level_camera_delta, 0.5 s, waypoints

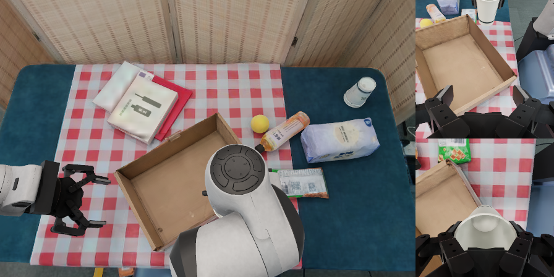R 47 657 115, 4 100 3, 3 3 -100, 65. L -239 627 118, 70 72 2, 3 0 -100, 85. Camera 869, -1 92 40, 100 1 0

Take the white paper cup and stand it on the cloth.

R356503511496501504501 L544550503501501458500
